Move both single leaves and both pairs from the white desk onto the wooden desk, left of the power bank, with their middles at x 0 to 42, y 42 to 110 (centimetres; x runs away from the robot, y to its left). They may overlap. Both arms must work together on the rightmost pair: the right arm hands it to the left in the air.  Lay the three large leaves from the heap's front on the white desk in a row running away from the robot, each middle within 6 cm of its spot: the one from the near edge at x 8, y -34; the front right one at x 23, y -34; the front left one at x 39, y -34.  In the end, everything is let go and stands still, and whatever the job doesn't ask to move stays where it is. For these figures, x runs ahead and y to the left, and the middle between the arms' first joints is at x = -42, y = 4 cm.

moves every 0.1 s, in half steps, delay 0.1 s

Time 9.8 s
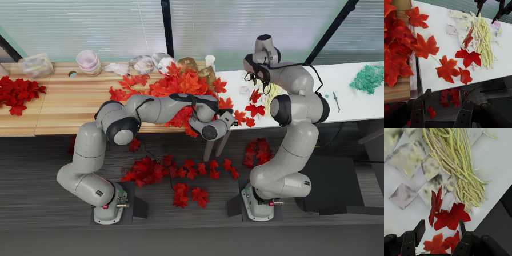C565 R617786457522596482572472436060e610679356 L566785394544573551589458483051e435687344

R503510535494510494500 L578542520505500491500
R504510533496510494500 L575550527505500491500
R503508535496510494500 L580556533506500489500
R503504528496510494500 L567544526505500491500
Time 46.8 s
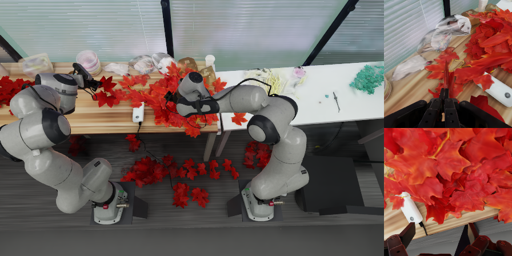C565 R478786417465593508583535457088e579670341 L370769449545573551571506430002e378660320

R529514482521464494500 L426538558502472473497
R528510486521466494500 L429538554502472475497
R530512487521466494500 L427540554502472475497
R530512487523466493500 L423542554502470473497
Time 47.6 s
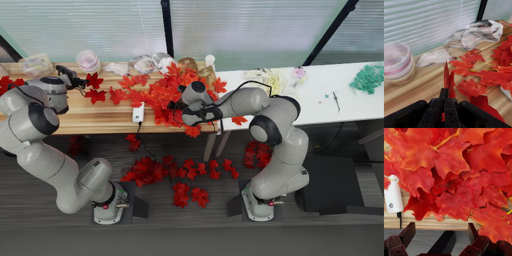C565 R485794412469594512594532491088e581669340 L347776458540567562586496449002e363667328

R528510486521466494500 L421550548502472475497
R528510486523464495500 L419552547502472475497
R528510486521466494500 L424552544502472475497
R528510486521466494500 L422556544504472476497
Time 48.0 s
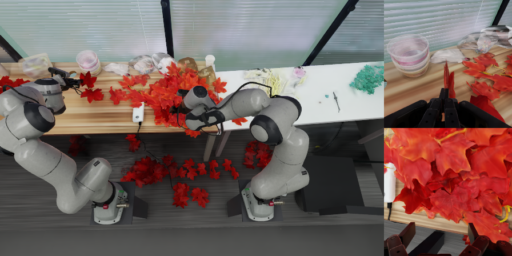C565 R488797410470594515595529509088e582669340 L335780461537564567591490459002e357672331

R530512485521466492500 L418560542504470476497
R529508489521468494500 L424558540504472476497
R531510489523466495500 L420560539502472475497
R529510489523464493500 L415562539502472475497
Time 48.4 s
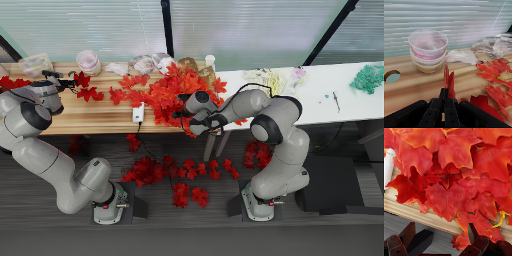C565 R491801407470594517593525526088e582669340 L323785464533561572594484470002e351678334

R529508489521466492500 L420560539504472476497
R527512488521466492500 L418562538504470476497
R523516487523466493500 L416566537504470476497
R519516487521466494500 L421564535503472478497
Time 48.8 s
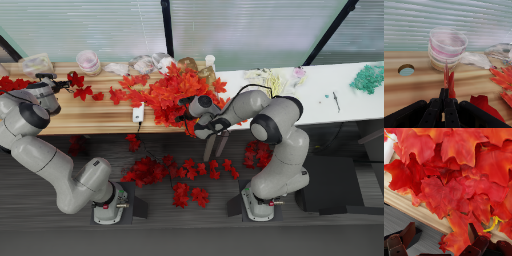C565 R495805406471594520589518542088e582669340 L311790467529559575596478481002e345684336

R509526491518472496500 L425560534503474478497
R499532497514476496500 L435556531504476480497
R492538504511482499500 L444552530504478482497
R486540504508484501500 L455548527504480482497
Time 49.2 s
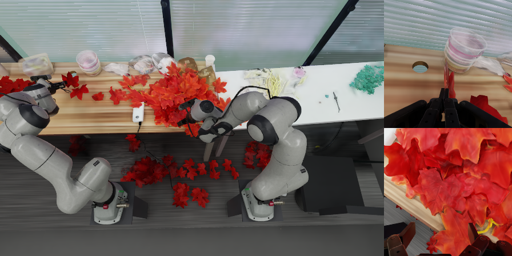C565 R498809404472593523584512554088e580670340 L301795469524557578596473490003e341691339

R485536508508486501500 L465544522503484484497
R484530511508490503500 L472542520503486486497
R480522516506492502500 L477540518503486486497
R475518517506492502500 L480540516502488488497
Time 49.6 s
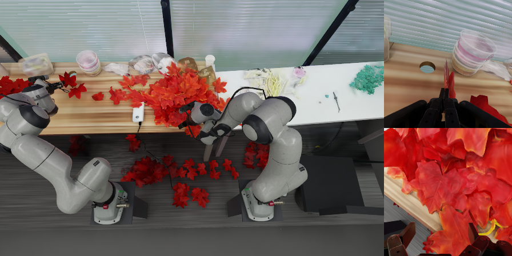C565 R499815403471593524582511557088e576672342 L296797471522556580595470494003e339695340

R475518519506494502500 L482540515502488488497
R477518520506494502500 L482540515502488488497
R477518518506494502500 L483540513502488488497
R478514516505494504500 L487538513502490488497
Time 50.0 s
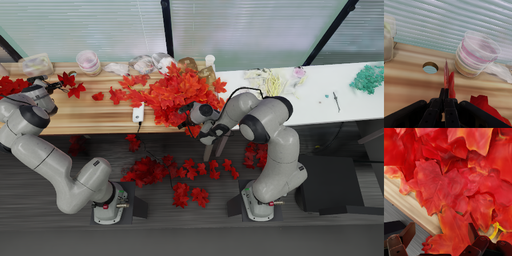C565 R498817404472593524581510557088e574674343 L294797471521556580595469496002e339696340

R480508515505494504500 L492538512501490490497
R483504513505494504500 L494536513501492490497
R485502514506496502500 L496534511501492490497
R485500514506496502500 L496534511501492490497
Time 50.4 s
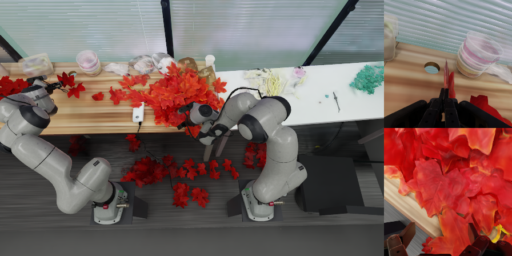C565 R497818404471593524581511558088e573675344 L293798472521555581595469497002e338697340

R485500512506496502500 L496534511501492490497
R487502508 L499532510501494492497
R490504505 L499524510500496494497
R495504503 L499512508
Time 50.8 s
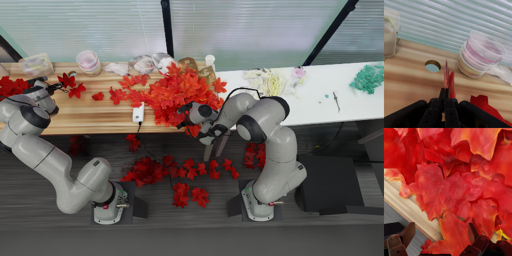C565 R496818406470592525580510559088e572676344 L292801472521555581594466499003e337699341

L498500506
L499492502
L501490498
L503492497
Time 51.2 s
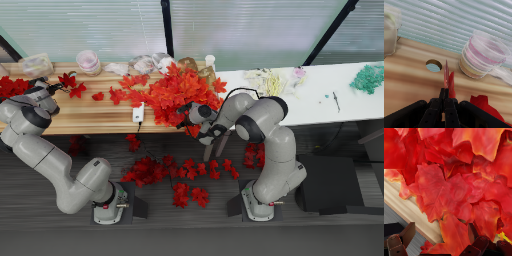C565 R495819406470592525580510559088e571676344 L292803473520554582593464500003e337702342

L506496496
L506496494
L504496493
L504496493
L504498493
L504498493
R496506507 L504502493
R490518518502498501500 L504508493
R483526526 L504516493
R479538531504498501500 L504522493
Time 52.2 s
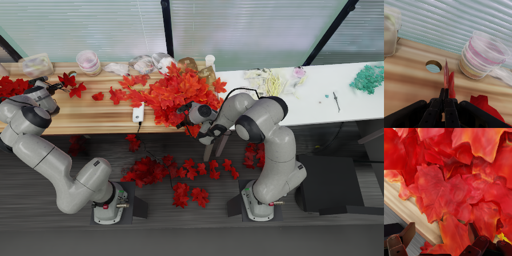C565 R495819407470592526580509560088e571677344 L292803474520554582593464500002e337702342

R478538528 L504528495
R477536524 L501530496
R479528518 L498530499
R481522519 L497530501
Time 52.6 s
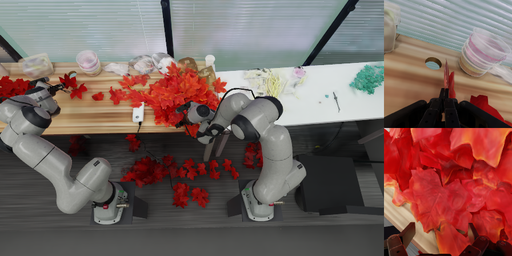C565 R493823410469591527580509560088e568681347 L293805473521555581593464501002e337702342

R487514515 L495526503
R492512512 L494522504
R496510507 L494518504
R496508505 L494516506
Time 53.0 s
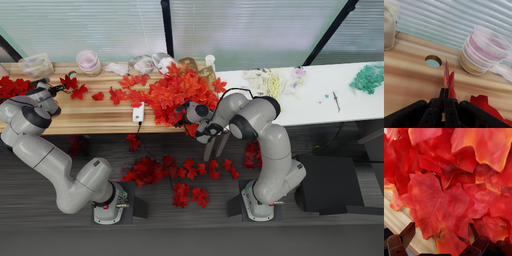C565 R491824412469591527579509560088e567682348 L293806472521555581593464501003e337702342

R497508503 L494516506
R497508503 L494516506
R499508504 L492514506
R499506502 L491508508
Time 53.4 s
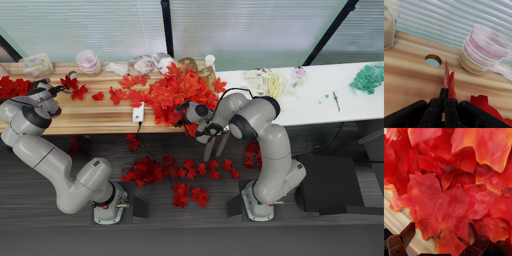C565 R491824412469591527579509560088e567683348 L294807472521555581593464501003e336703343

R499504502500498500480 L491502508504500501537
R499502502500498500480 L494498506504500501537
R500500500500498500481 L496498505502500501536
R500500500500500500488 L499498502502500501523
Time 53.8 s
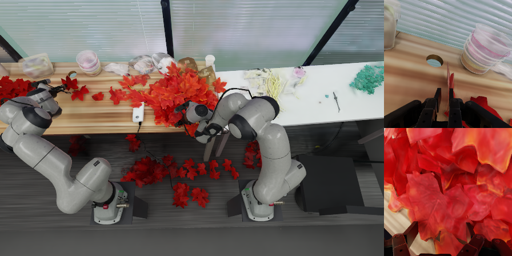C565 R491825412469591527579509561080e567684349 L292808473520555581594465500023e336704343

R500500500500500500488 L502496501500500500510
R500500500500500500488 L503496499
hold
hold
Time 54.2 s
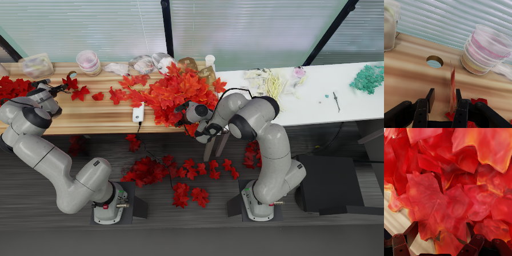C565 R491825412469591527579509561080e567683349 L292808473520554582594465500039e335704343

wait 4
R505488497 L499486483
R508476494 L494474466
R514456490 L489450439
R518436485 L489430414
R520430484 L497426408
R526432479 L507432414
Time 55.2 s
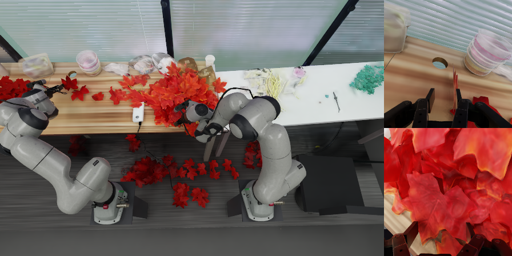C565 R490822413468590528579509561080e568682348 L287803468518554582594466502039e335701339

R529450476 L519454437499506497500
R530468474 L527476458499506497500
R527482475 L529490476499506497500
R523490476 L526496485
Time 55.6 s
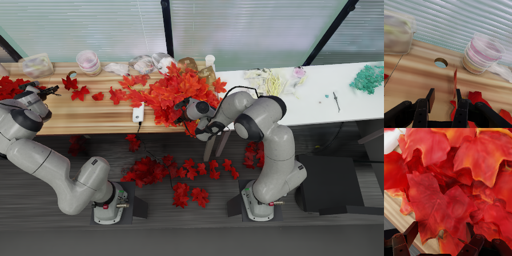C565 R490816413467590528579509561080e571678346 L286796460518554582594466502039e336693334

R522490478 L520496490
R521488480 L516494489
R518488483 L512492489
R515488488 L508492490
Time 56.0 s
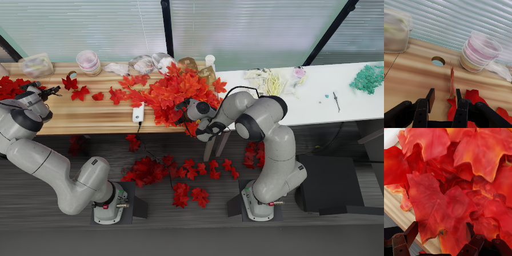C565 R492816411468591527579509561080e572677345 L288797460520554582594465500039e336692333

R508490494 L503494491
R503496497 L500498494
L499500496
R497504503 L498504499
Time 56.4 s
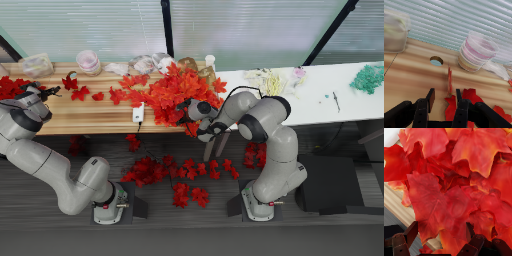C565 R493814410469591527579509561080e574675344 L289796459521554581594465500039e337690333

R497504503 L499504502
R497504503 L499504504
R495504503 L499502504
R495504503 L499502504
R495504503 L499502504
R495504503 L499502504
R495504503 L499502504
R495504503 L499502504
R513496506498502499490 L513494500497500501512
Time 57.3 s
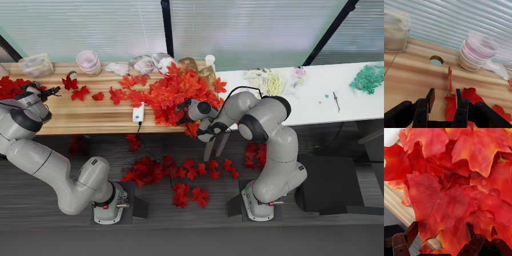C565 R494814410469591527579509561080e574675344 L289796458521554581594465500039e337690332

R530486510496504499490 L527488494497502503512
R556472516494508498490 L547476486494504506511
R578458520493510496490 L563466475489506507500
R588448514493510496490 L568460468489506509500
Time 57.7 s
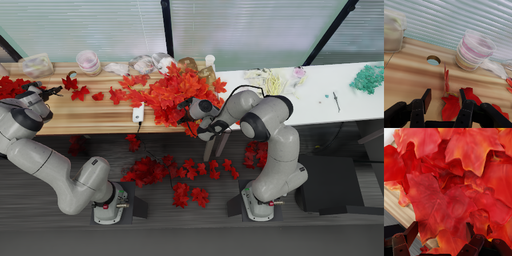C565 R497814412470592525580510558080e577674345 L293795459522555581594465498051e339688333

R598442509492510493490 L574454461486506510500
R600442504492510493490 L576454456484504511500
R602444502492512491490 L578456454484504511500
R577458496496508492490 L559468463485502508500
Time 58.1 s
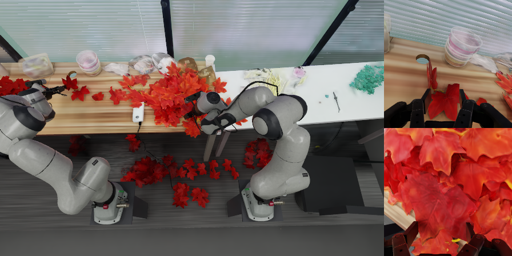C565 R509807416473594522584512553080e587670344 L303789456524559577595469494051e346680331

R578464501494508492490 L561470463485502508500
R582470506494510494490 L561470463485502508500
R592470516492512493490 L570468460482504509500
R576474513496508492490 L555474468485502508500
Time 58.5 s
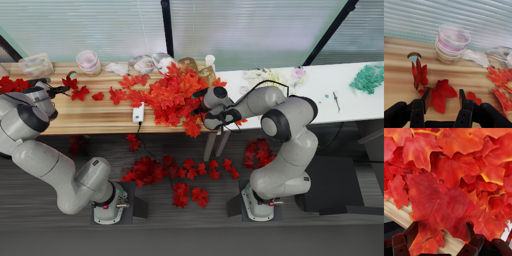C565 R519803418476595519586512549080e593667341 L312784452524562574596472492051e353673328

R578480518496508492490 L560472465484502510500
R579486522494510492490 L563472462482504509500
R588488527492512491490 L573470459482506511500
R568486525496510494490 L556476466484504510500
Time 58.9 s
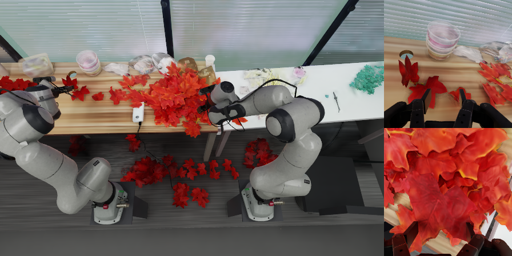C565 R530802422479596517589512545080e597666339 L321780449525566571596474490051e361667326

R569488533496510494490 L558476465484504511500
R571492540494510494490 L563478462482504511500
R581494548492510493490 L573476459481506513500
R564494542496508494490 L556480466484502511500
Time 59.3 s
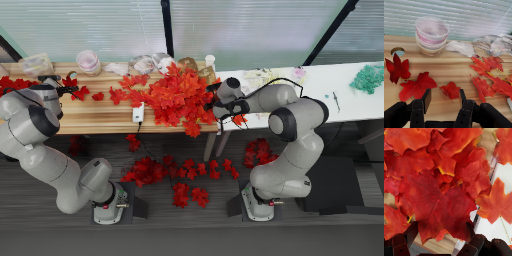C565 R541802426482597514591511540080e600665339 L330776446526571566596477487051e368663322

R562500548496510494490 L558480465485504514500
R563506551493510496490 L561480461483504513500
R572512557491512495490 L572480461482506515500
R557510551493508496490 L555484468485502512500
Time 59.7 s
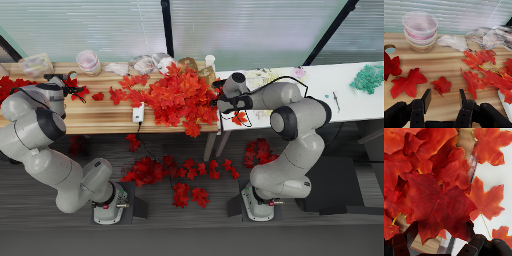C565 R551802431486598512593509535080e602666340 L340773442526575561597479485051e376660319

R556514559493508496490 L558482466485504514500
R559516564493508496490 L561484463484504516500
R567516573493508496490 L570484460484506516500
R555514563495506496490 L555486468487504515500
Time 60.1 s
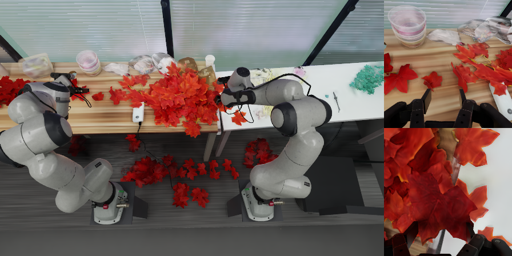C565 R559804438487599509595510530080e605668344 L350771438526579556597482482051e383657315

R556516567496506494490 L556486466487504515500
R556520571496506494490 L559488463484504516500
R563520582494508492490 L570488462484506518500
R553518568496506492490 L554490470487504515500
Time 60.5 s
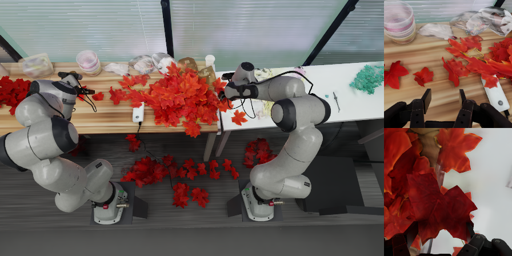C565 R566805445488599506596510526080e607672349 L359770434524583550596485479051e389655311

R551520576496504492490 L558488466487506515500
R551524580496504492490 L561488463487506515500
R556526590497504491490 L570490460484508516500
R546522576497502491490 L555490468487504515500
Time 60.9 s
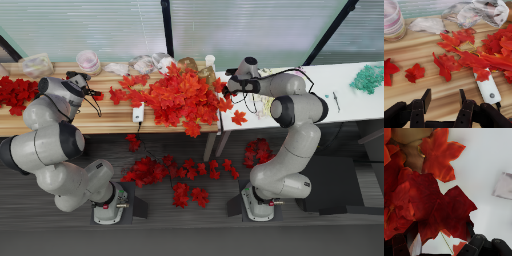C565 R573807454488599504597511523080e609678355 L369770431523587545596488475051e395655307

R542524582497502491490 L558488466487506515500
R541526587497502491490 L561488463487506515500
R546528597497504489490 L570488460484508516500
R539524580499502489490 L553488467487504515500
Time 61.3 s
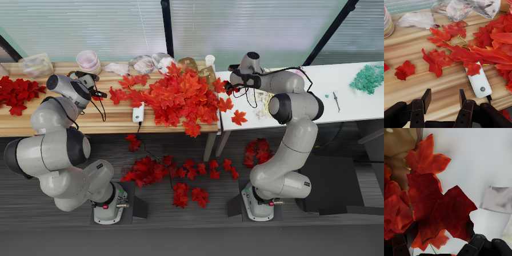C565 R578810464489599501597511520080e610685361 L379769427521590539595490471051e400654303

R541528585499502489490 L556488466488506517500
R544528588499502489490 L556488464486506516500
R549528599497504489490 L568488461485508518500
R542524583499502489490 L551488468489504515500
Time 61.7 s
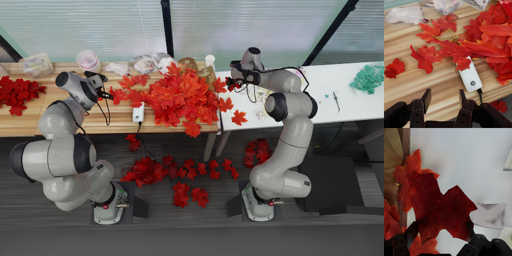C565 R582813474489599500598511518080e610694367 L389768423520593532594491467051e405655299

R541526585499502489490 L553486467488504517500
R542528588500502487490 L559488463487506519500
R544528588498504487490 L563488462487508521500
R539536578500504487490 L574486461487508521500
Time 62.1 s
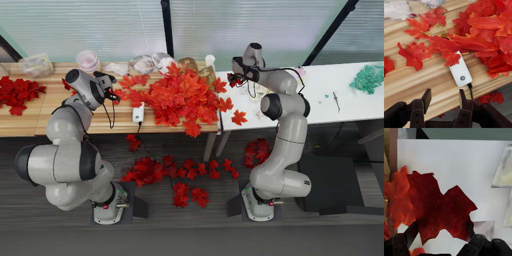C565 R586815483489599498598511517080e609706373 L399767419518595526593493463051e410655295

R533548566500502487490 L576484460486508523500
R526546549502502488490 L557484468489506520500
R522548535502500488490 L544484477492504518500
R521546526504500489490 L532482485492504516500
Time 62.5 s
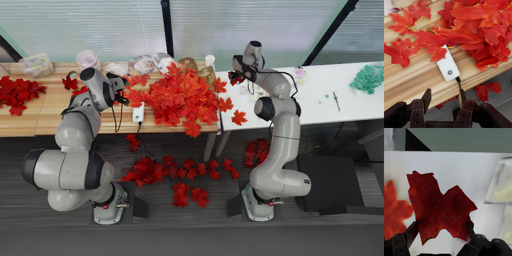C565 R588821490490599497598511515080e607719377 L411767413514597518591495459051e414656291

R521530520502500488490 L517484493495502515500
R520516515503500486490 L508486501496500511500
R520504515503500486490 L499486504499498510500
R521498513503500486490 L494488504499498510500
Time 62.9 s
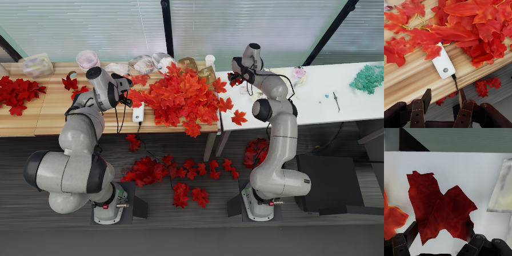C565 R588826492489599498598511515080e606725378 L415767411512598516590496457051e415657289

R522498511502500488514 L494488506499498510500
R522500509502500488508 L494488506501498511500
R516502508501500490508 L498488506499498508500
R511504506501500492500 L499492504
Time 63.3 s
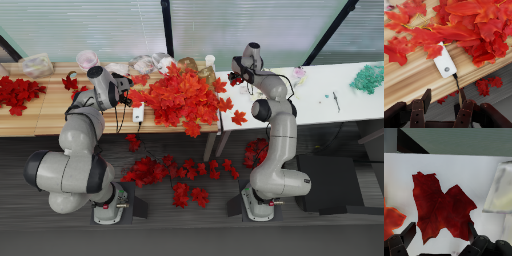C565 R590825493492600498598508516087e606725378 L415766412509598515590498457051e416657289

R503504503 L497496501
L494498500
L492500499
L494500500
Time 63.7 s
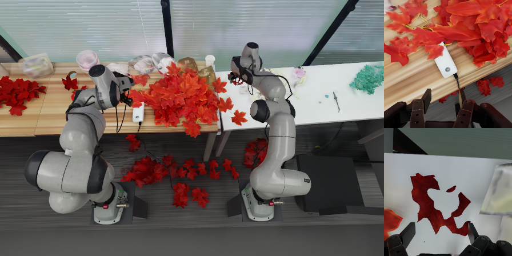C565 R591826493495600498598505517088e605727378 L415765412507599515591500458051e416657289

hold
hold
hold
R503480499
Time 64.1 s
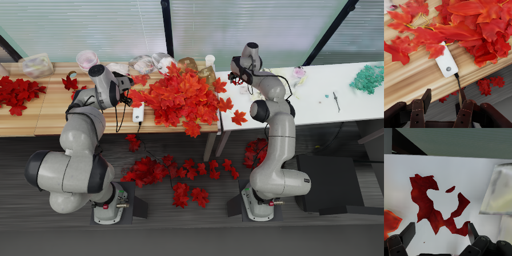C565 R591826493495600499599505516088e605727378 L414765412507599515591500458051e416657289

R503462499
R496438480500508500467
R488422460500514500467
R487428451498512499467
R478448425498518499485
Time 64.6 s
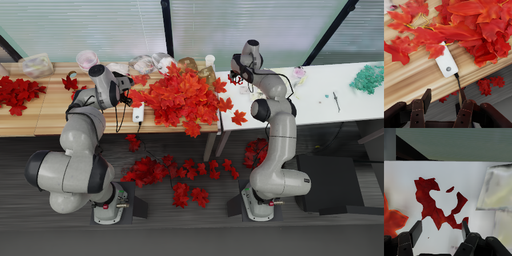C565 R590819494496600500599504512062e605722377 L414765412507599515591500458051e416657289

R475470405498524499500
R471488391498528499500
R469496376497530501500
R469492372497532501500
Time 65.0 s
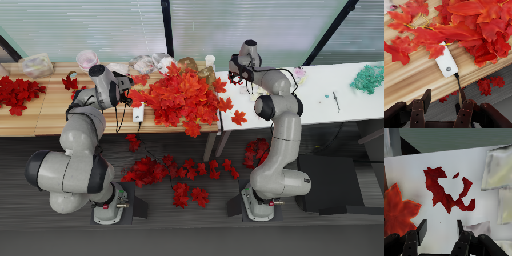C565 R585815486498600500600502500054e605707373 L414765412507599515591500458051e416657289

R469488372498534499500
R469486372498534499500
R467484371500534500500
R468484375500534500500
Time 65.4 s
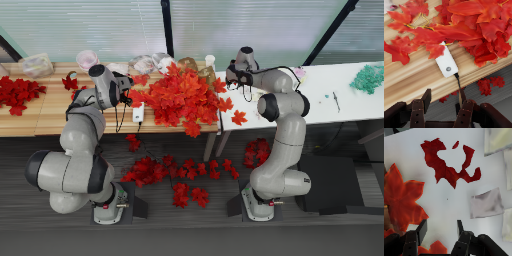C565 R580815472499600499599500484054e603694368 L414765412507599515591500458051e416657289

R480486403502524501500
R483488412502522501500
R486492422501522503500
R485496425501522503500
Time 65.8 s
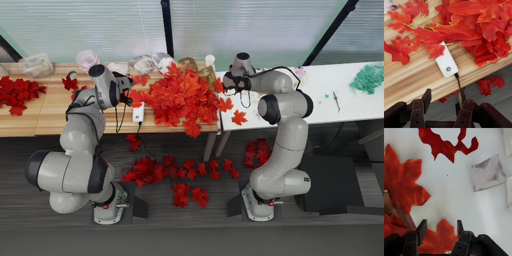C565 R575814461501600499596499472054e601686362 L414765412507599515591500458051e416657289

R485496430501518503500
R487494437503516503500
R492492449503512503500
R497496459503510503500
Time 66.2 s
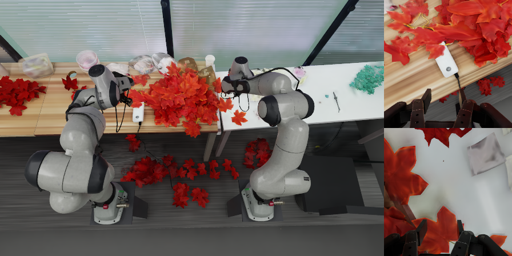C565 R573815455501600498593498464054e599682359 L414765412507599515591500458051e416657289

R501502466503506503500
R501508471503504503500
R501512473
R498514474501504504500
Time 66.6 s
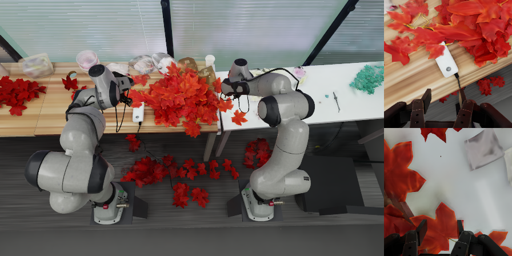C565 R573816453502600499593498463054e599681358 L414765412507599515591500458051e416657289

R497512478501504504500
R496508482501504504500
R497506484503504505500
R497506484503504505500
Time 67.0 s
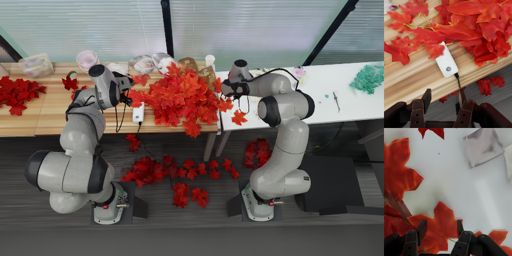C565 R573817452502600498593498462054e599681358 L414765412507599515591500458051e416657289

R495506484503504505500
R495506484
R497504484
R500498487
R501492490
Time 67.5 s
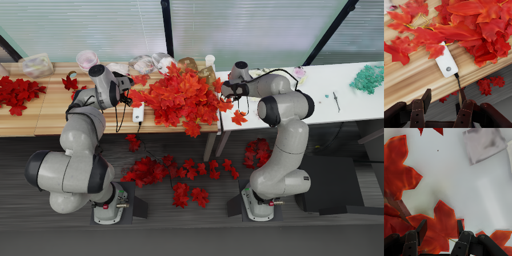C565 R573819451500600499592500460054e598681358 L414765412507599515591500458051e416657289

R502488494
R501488496
R501492498
hold
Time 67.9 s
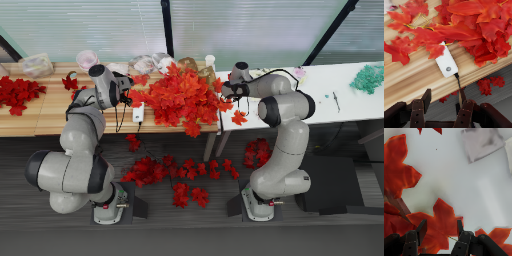C565 R573817450500600500592500460054e598680357 L414765412507599515591500458051e416657289

hold
R500504500
R500504500
hold
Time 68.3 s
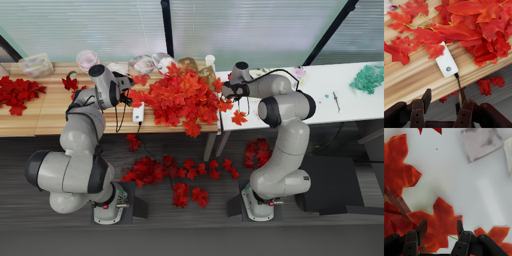C565 R573817450500600500592500460054e598680357 L414765412507599515591500458051e416657289

hold
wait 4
R503514511
R506524519
R510534528
